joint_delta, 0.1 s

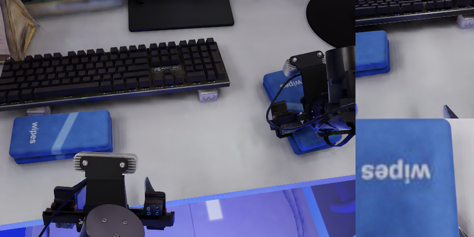R joints -7 101 52 -5 -6 -9, 413 -338 13, 56 2 -83, 6 -100 1, 77. L joints -56 102 42 27 -37 -20, 320 6 71, 85 -23 -48, -26 -96 -1, 79. Camera 70 -27 611, 53 -12 -84, -23 -97 0

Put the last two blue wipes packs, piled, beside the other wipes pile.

R499442484442484483483 L500500500500500500501
